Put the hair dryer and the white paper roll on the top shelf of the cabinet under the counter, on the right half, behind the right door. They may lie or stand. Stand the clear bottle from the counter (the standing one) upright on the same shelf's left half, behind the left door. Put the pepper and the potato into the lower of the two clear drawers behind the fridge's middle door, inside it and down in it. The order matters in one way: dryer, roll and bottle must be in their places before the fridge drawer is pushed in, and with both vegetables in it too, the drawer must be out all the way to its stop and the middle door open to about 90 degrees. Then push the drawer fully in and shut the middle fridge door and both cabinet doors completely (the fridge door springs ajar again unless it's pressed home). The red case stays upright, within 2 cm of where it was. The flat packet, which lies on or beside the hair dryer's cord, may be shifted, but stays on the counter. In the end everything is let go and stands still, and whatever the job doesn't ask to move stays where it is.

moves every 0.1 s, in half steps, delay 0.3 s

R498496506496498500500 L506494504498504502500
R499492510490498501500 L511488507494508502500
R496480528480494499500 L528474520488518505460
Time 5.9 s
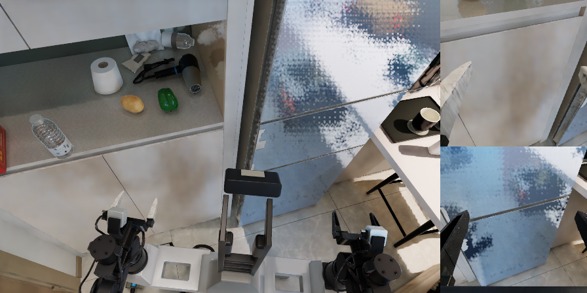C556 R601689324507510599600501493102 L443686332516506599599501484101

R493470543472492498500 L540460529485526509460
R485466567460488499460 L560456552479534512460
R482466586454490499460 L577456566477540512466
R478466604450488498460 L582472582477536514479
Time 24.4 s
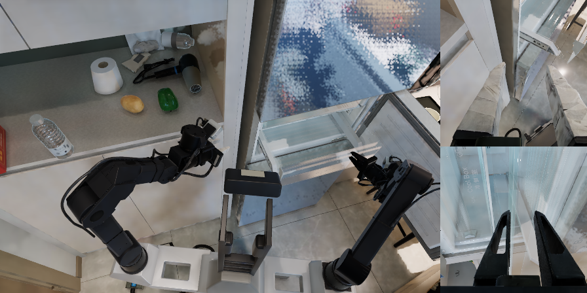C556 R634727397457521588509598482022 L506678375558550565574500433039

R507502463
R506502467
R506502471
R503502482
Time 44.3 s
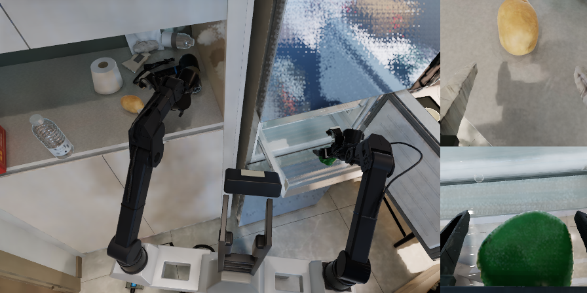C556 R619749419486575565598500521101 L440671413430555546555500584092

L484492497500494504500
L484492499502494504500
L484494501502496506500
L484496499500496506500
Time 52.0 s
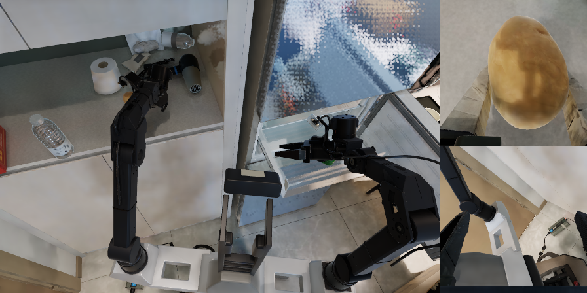C556 R546667363405527518532566568101 L426678420438561550563500578056

L585476458515556519490
L581482454515556519490
L579484452515554517490
L577486450517554517490
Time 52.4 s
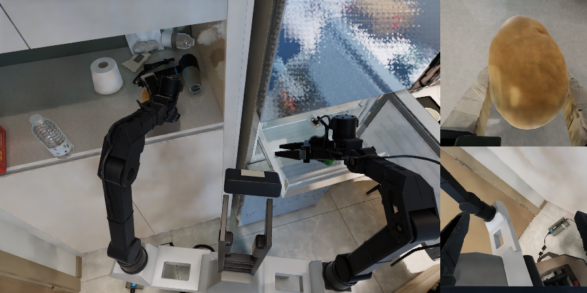C556 R546667363405527518532566568101 L445672416457550575588504547056

L577488452517554519490
L575492450517554519490
L575494450519554517490
L570496449519552517490
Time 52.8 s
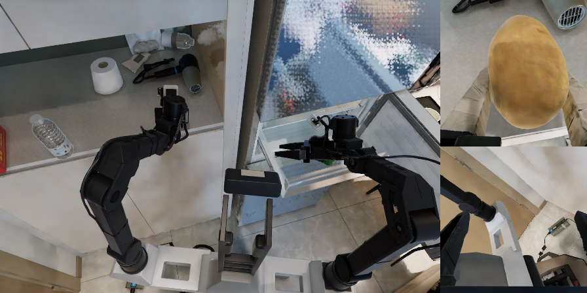C556 R546667363405527518532566568101 L465668408491537592599513505056

L571500451519552517490
L571502451519552517490
L571502451521552516490
L571504451521552516490
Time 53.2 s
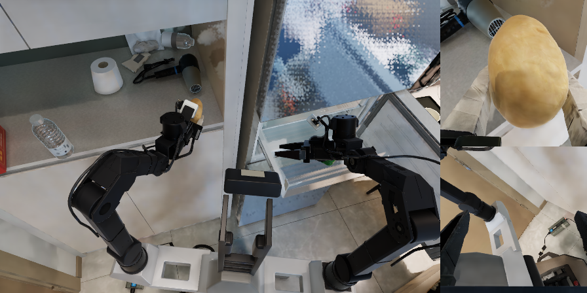C556 R546667363405527518532566568101 L483667397529526592589527464056

L571508451521552516490
L571514453521552516490
L571516453521550514490
L567518455521550514490
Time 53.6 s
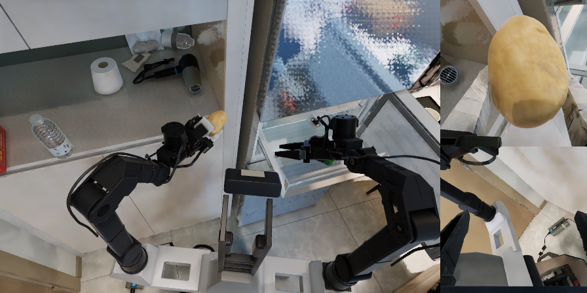C556 R546667363405527518532566568101 L501666385564517575563544436056

L567520455521550514490
L556516468517538511490
L546514475515530509490
R488502503 L527510490510518505490
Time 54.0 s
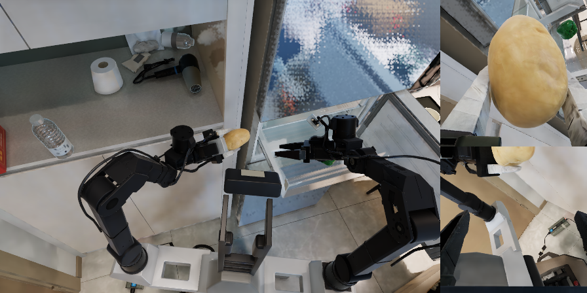C556 R546667363405527518532566568101 L517669373588516544527561425056

R478504506 L516508499506510504490
R454514507 L503506508
R437524511 L497504512
R430530509 L495502514500492502490
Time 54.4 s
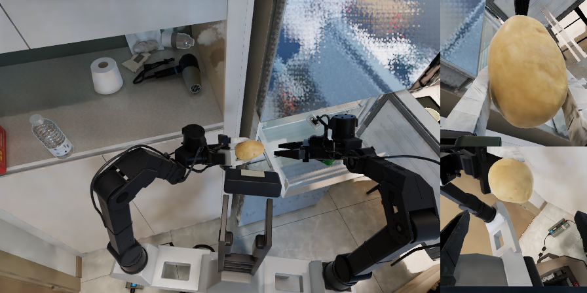C556 R544666363405526518531566568101 L526671365596516524506569427056

R435530511 L495502514500492502490
R445526510 L493500515500494502490
R452522508 L493500517500492502490
R464518507 L493502517500492502490
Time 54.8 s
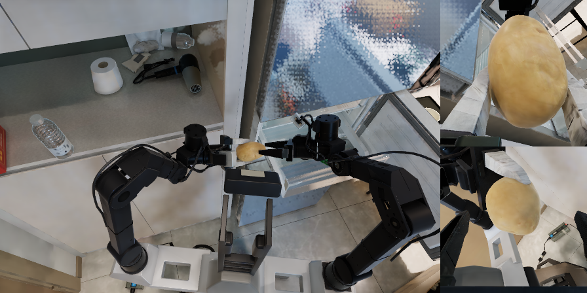C556 R533668366405526519531566569101 L527672365596517521504569428056

R470514506 L493502517502492500490
R482508507 L493502517502492500490
R492506505 L493502517500492502490
R498504504498500500460 L491504515498492502490
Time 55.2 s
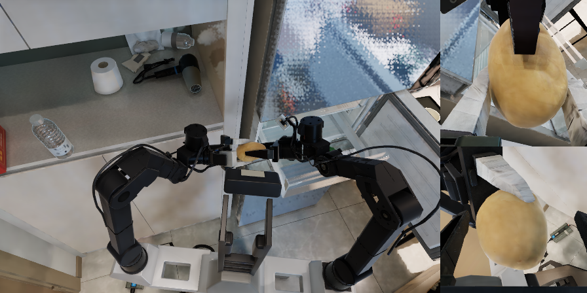C556 R525672366405526518531566568101 L527672365596517521504569428056

R498504504498500500460 L491504515500492502490
R500504504498502500460 L493502517500492502490
R502508506498504498460 L493498513
R505508508498504498460 L493498511
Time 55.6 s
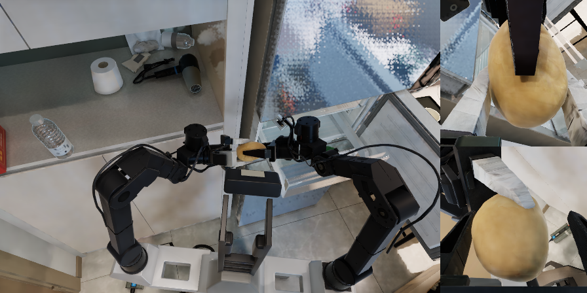C556 R523672366405526517530566569078 L527672365596517522504569428056

R505508510498504498460 L493498511
R505508510498504498460 L493498511
R505508510 L493498511
R505508510 L493498511
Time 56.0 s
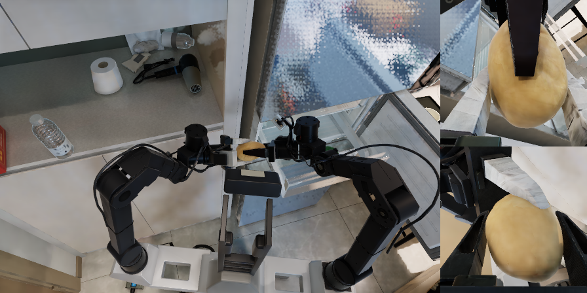C556 R522671366404525515529566569062 L527673366596518523504569427056

R505508510 L493498511
R505508508 L495498508
R505506508 L496498506
R505506508 L496496506
R505504508 L496496506
R505504508 L496496506
R505506508 L496498506
R505506508 L496498506
R505506508 L496498504
R505506508 L496498504
R505506508 L496496506
R505506508 L496496506
R504506506 L496498504
R504506506 L496496504
R504504506 L496496504
R505504508 L496498504
R505504508 L496498504502498500530
R504504506 L496496504502498500530
R502504504 L496496504502498500524
R496498494 L498502504500498500506
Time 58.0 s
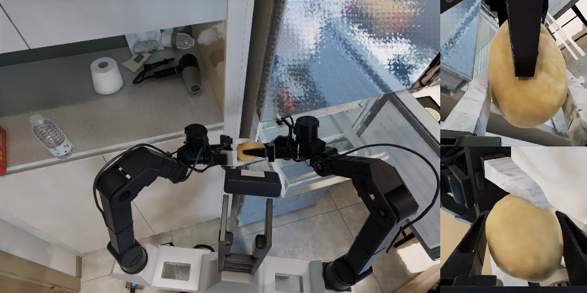C556 R522672366405525516529567569061 L527673366595518523505568427058

R496498494 L498506504
R495496492 L500506504
R498496494 L500506506
R498496494 L488504501
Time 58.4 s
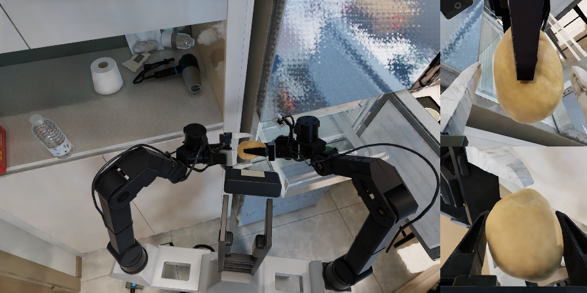C556 R523673368405526518532567568061 L527671366596517524505569428085

R498496494 L474502498
R498496494 L443496490
R498496494 L423492486
R510492493 L419494488498494500500
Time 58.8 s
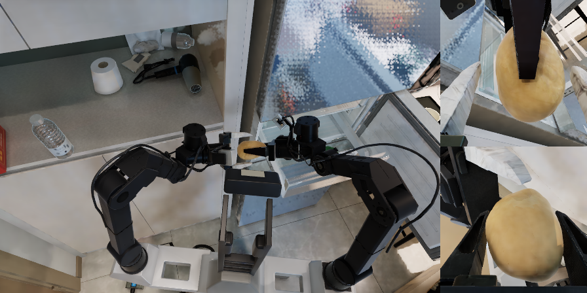C556 R523673368405526518532567567061 L525671366596517524506569428085

R521488490 L427500493496490500500
R539488489502500500490 L434514509486474497500
R551486488 L438520523479460493500
R553510506503508492490 L430530529475450490460
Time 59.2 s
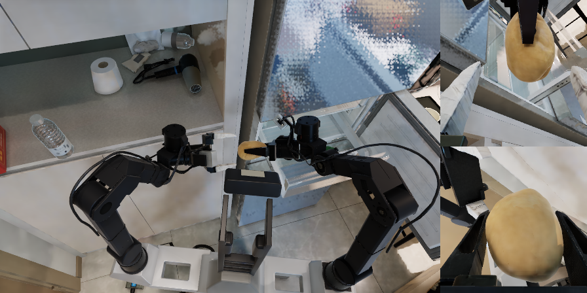C556 R524673368405527518532568567061 L512668363596516525507569428085

R548534523505514486490 L420534530471444488460
R553564538503520480490 L414540528471442486460
R562582550502524474490 L414540528473440486460
R570594553500526470490 L414544528473440486461
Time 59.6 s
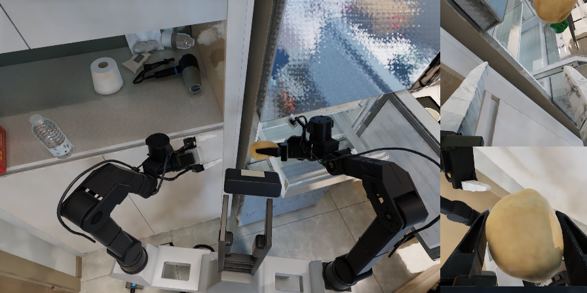C556 R534674369407530522537565567061 L499671368586516549533557424062

R572594555502526470490 L414542528473442484477
R572594555502526470490 L414544530473442484500
R572594555502524472490 L414544532473440484500
R572592555502524470490 L416546532473440484500
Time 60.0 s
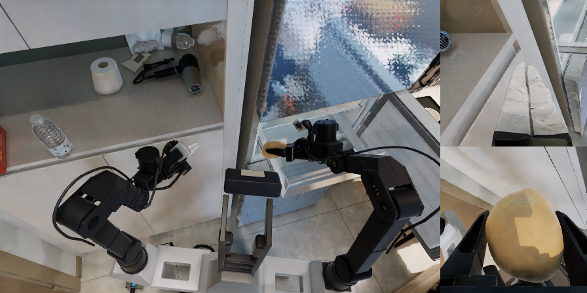C556 R547689379420546540560553560061 L482678374561519577569536437002

R574594555500524470490 L418550532471440484500
R570596553500524470490 L418552532473442484500
R570598553502524470490 L420548534475442486500
R566600551502522470490 L432546529477450488500
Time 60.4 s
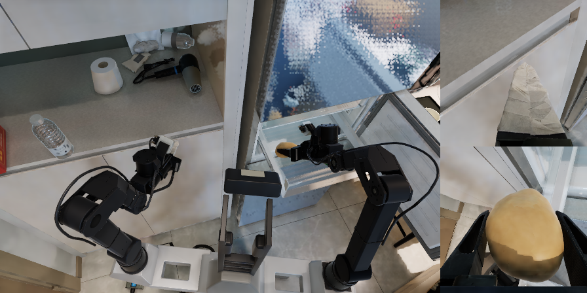C556 R563707391442560554581535547061 L465686380527529592593516468000

R566602551502522470490 L444538524481458489500
R555594544500520474490 L461528517488470495500
R545580539500518478490 L475520512492482499500
R524562528501510486490 L486512505496492498500
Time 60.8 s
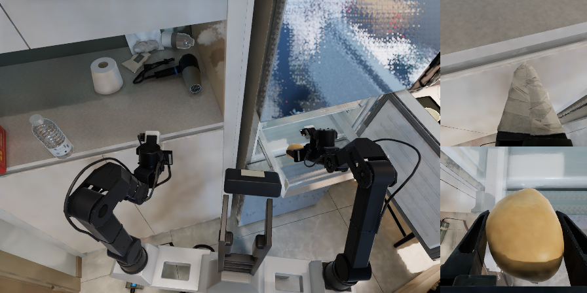C556 R578725402468570564594514532061 L450694385497543590600502503000

R508552521502502494490 L492508503
R497546516 L496506500
R495544514 L496506500
R495538512 L496506500
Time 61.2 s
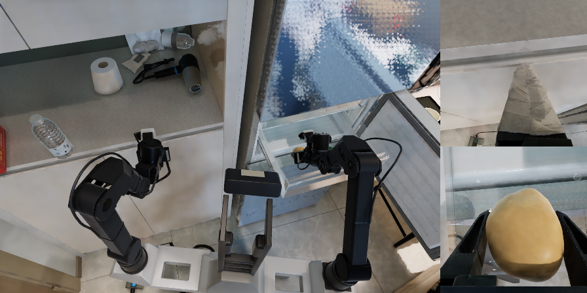C556 R586740408485573567598501521061 L446696387488546588599499513000

R493532511 L496506500
R493516509 L496506500
R494504504 L496506500
R494502500500498500528 L498506500
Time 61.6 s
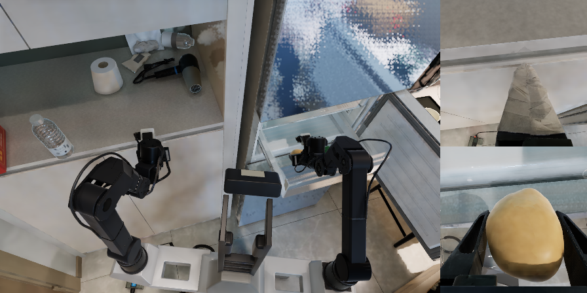C556 R587748411486573567598501520061 L446696387488546588599499514000

R494502500500498500528
R494500500500498500523
R494498500500498500505
R494498500
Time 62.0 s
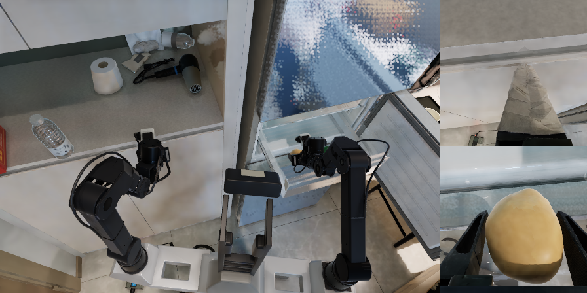C556 R587749412486572568598501520074 L446697387488547588599500514000

R494496502
R494496502
R494496502
R494496502
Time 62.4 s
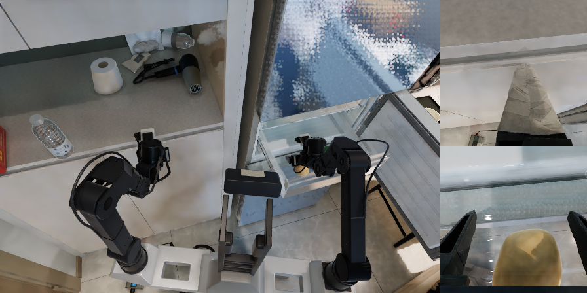C556 R587750411486573567598500520088 L446697387488547587599500514000

R494496502
R494496502
R494496502
R496498500
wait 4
R500490494 L497504508
R501480488 L495510516498500500500
R506456477 L492518529496500500500
R509438465 L491520535496500500500
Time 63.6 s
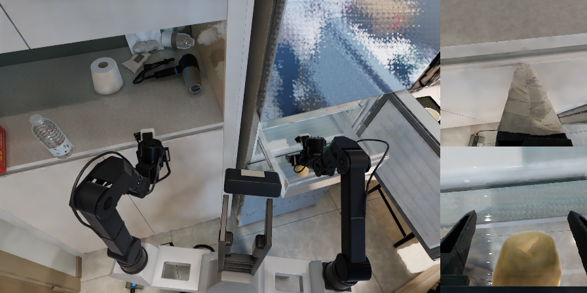C556 R587749412486573567598500520088 L446697387487547587599500514000

R513424461 L490520533492500501500
R517420461 L492520527490500499500
R537418455506502502500 L495518514482500497500
R554416450510502501500 L498520500474500496500
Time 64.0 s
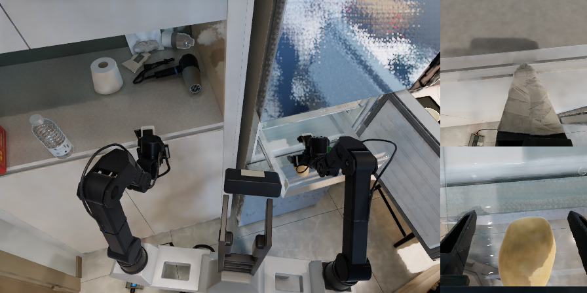C556 R587742407485573567598500521088 L444701392487550586599500515000

R574422436510506501460 L503520490470500496500
R577426426512506503460 L505522484468502496500
R582440416512506503460 L509526465464504495500
R586452411512508501460 L512530449460504495500
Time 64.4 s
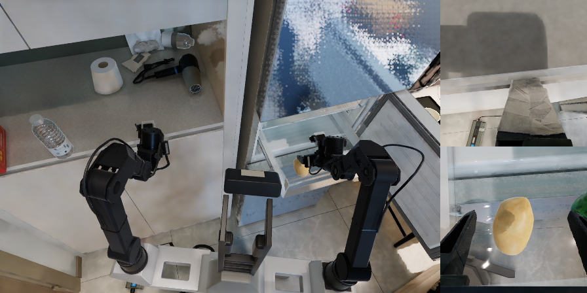C556 R594727398485570569598500521081 L444704395488560579599500516000

R586484411510510501460 L517538435454508495500
R584508416510510503474 L520544424450510498500
R578550438506510504494 L526544420458512499500
R573578462502510502500 L532544417466514499500
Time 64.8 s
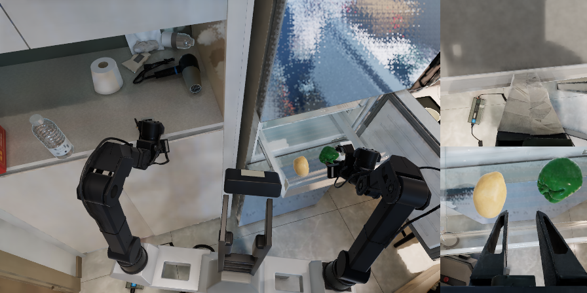C556 R609717382485565575598500520017 L444704392490573568599499516000

R555596488496508504500 L538542413472514500500
R542596505496508506500 L541538409476516500500
R523572510498504504500 L541536409478518502500
R515552507 L542534413480516501500
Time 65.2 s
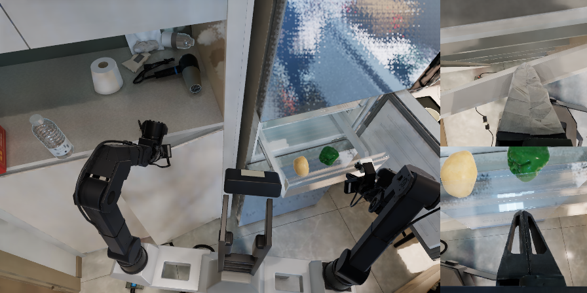C556 R624725373489559580599498515000 L449705384494581558599499512000

R508524505 L536532423480516501500
R506508502 L533530431480518501500
R504502500 L530524440484516501500
L532516447488514501500
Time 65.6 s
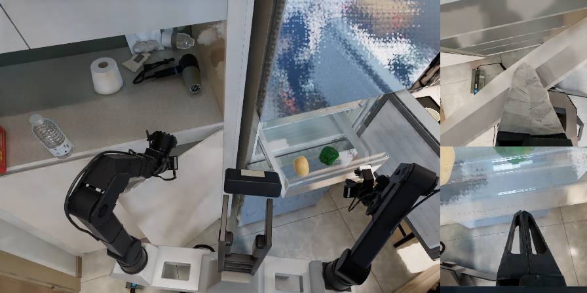C556 R628737374489560580599500513000 L456707373498584555600499505000

L529510458492512501500
L526506466494510500500
L520504472496508500500
L518504477498506500500
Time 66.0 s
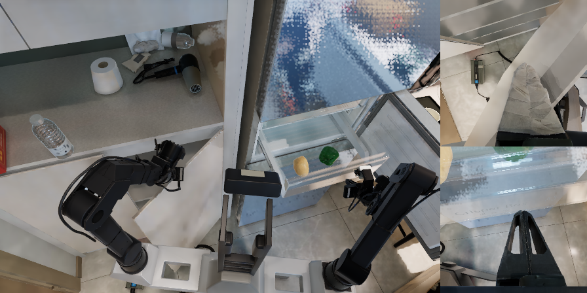C556 R628737375490560580599500513000 L462710364501587549600500497000

L511504483
L505504488
L503504492
L504502494
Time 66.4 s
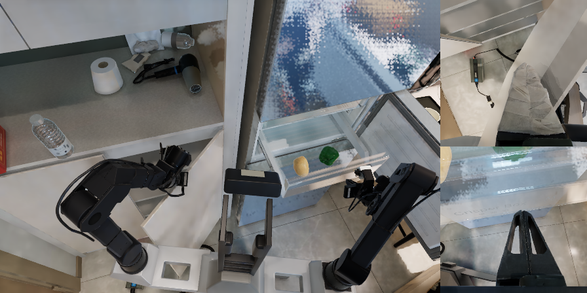C556 R629737375490560580599500513000 L465710361502587548600501494000

L501502492
L501502492
L504502494
L504502494
L504502494
L504502494
L504502494
L502502494
L502502494
L502502494
L502502494
L502504494
L502502494
L502502494
L502502494
L502502494
L502504494
L502502496
L502502496
L502502496
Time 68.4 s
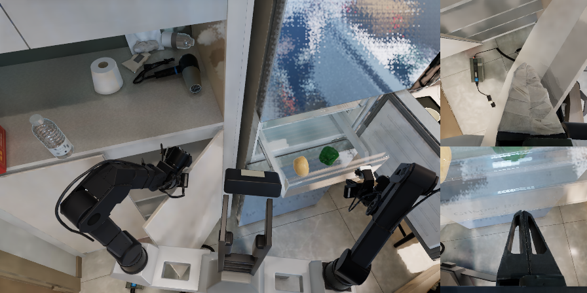C556 R629737375490560580599500513000 L466710360503588548600501493000

L502502496
L498492500500498500500
L492484503504496500500
L485460513512490499500
L478440522520482499500
L456448523520482499500
L437468521516486501500
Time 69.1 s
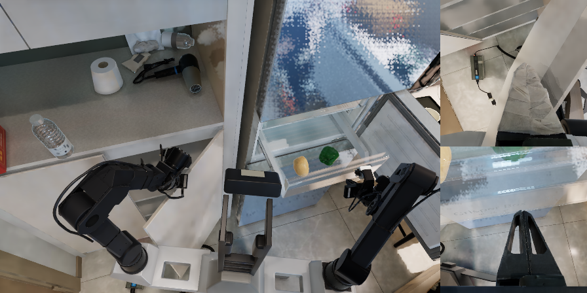C556 R629737375490560580599500513000 L465709359502588548600501494000

L403484519514484503500
L381490517514482503500
L363492514516476503500
L359492512516476503500
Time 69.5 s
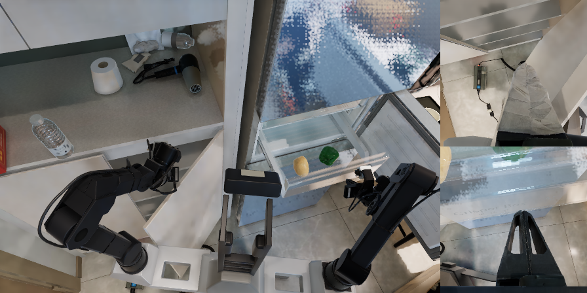C556 R629737375490560580599500513000 L456701362497582557600501503000

L354492507516474505500
L352492505519472507500
L354492499519474507500
L353496495516476505500
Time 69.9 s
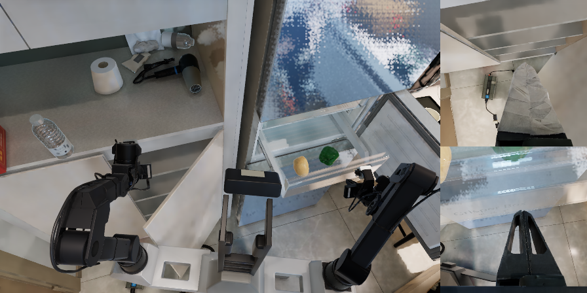C556 R629737375490560580599500513000 L432700365491577563599502512000

L353498491514476505500
L353498489515476507500
L355496487517478507500
L354494485517480507500
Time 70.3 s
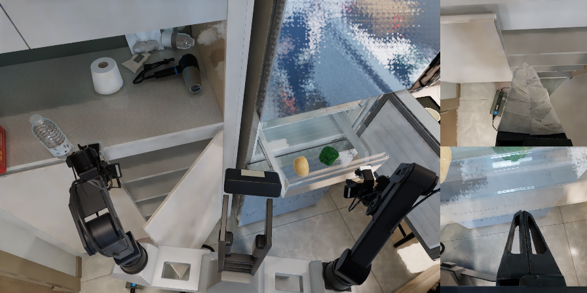C556 R629737375490560580599500513000 L406699365481568571597502524000

L354496481517482507500
L354496481517484507500
L362494482515484507500
L372494483515486507500
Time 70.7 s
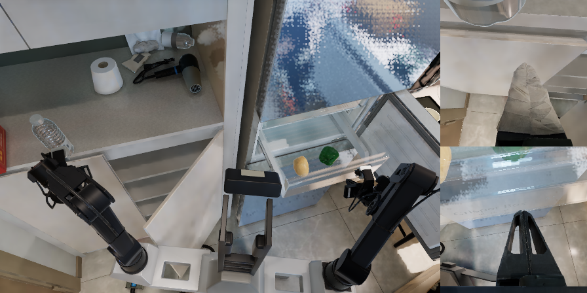C556 R629737375490560580599500513000 L380698363471559576594500535000

L405498493511490507500
L432504501504492506500
L459510517500496502500
L472514528
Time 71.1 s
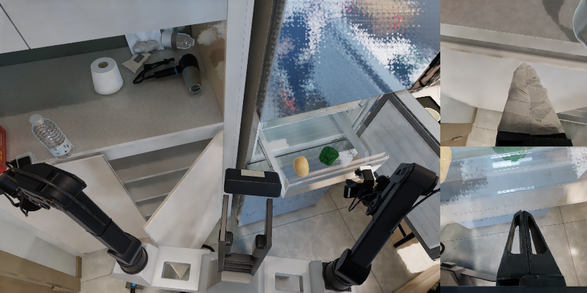C556 R629737375490560580599500513000 L356698361464550579591499542000

L482520531494498500500
L484522529492498499500
L489518515483500493500
L494520498475500490500
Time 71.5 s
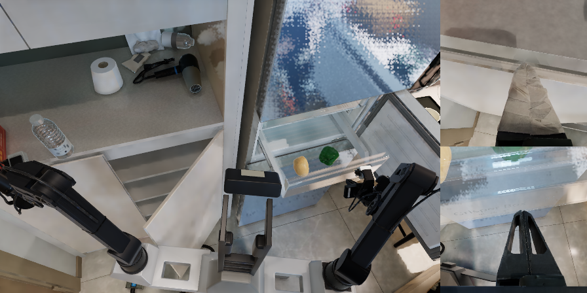C556 R629737375490560580599500513000 L349701365462550578590499544000

L495520486471498488500
L499524480469496486500
L503528466467494482500
L508532451462492481500
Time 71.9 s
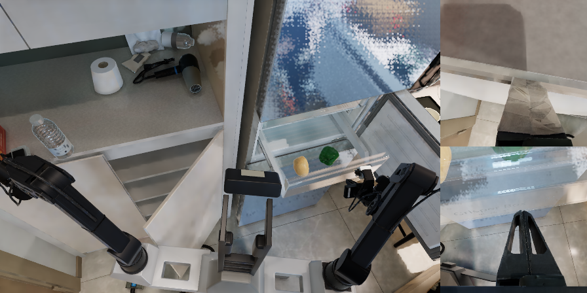C556 R629737375490560580599500513000 L348704368466560572590500543000

L510538447460484477500
L510542451460476475500
L512542441466474476500
L513538429474476480500
